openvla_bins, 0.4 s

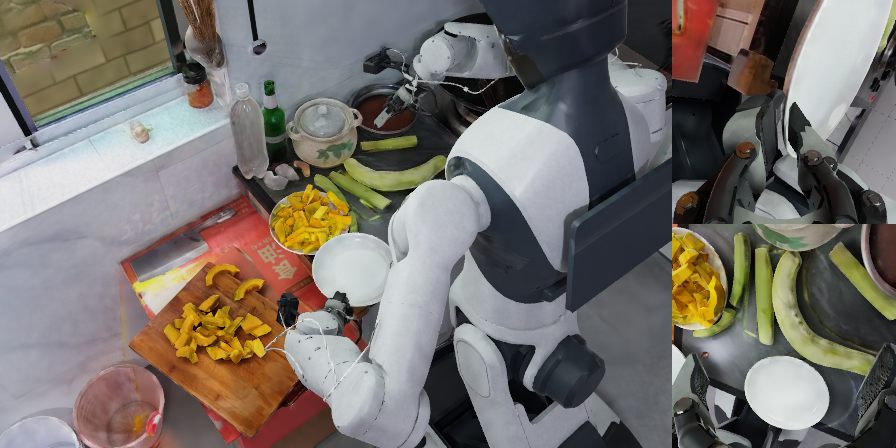R 132 -267 1564, -44 45 78, 58 -51 63, 121. L 15 175 1420, 23 -19 96, 19 -95 -23, 3. Camera 1326, 0 -60 -80

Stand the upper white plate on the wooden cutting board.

126 146 133 135 130 127 255 106 157 114 129 111 104 0
